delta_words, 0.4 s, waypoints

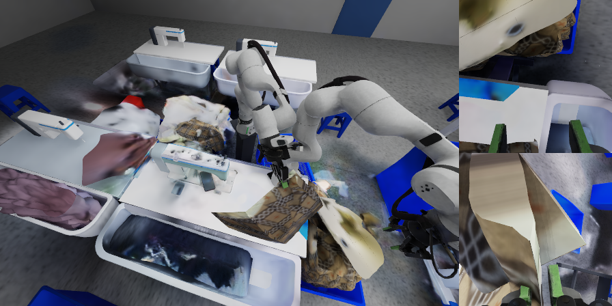R 234 663 324, 32 64 -70, 11 -75 -65, 18. L 582 666 112, 0 100 0, -9 0 -100, 55. Camera 1078, 0 80 60, 100 0 0

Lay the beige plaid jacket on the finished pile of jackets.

R left 124 down 57 away 94 tipnear 18 ccw 15 tipright 2 close 18 L right 0
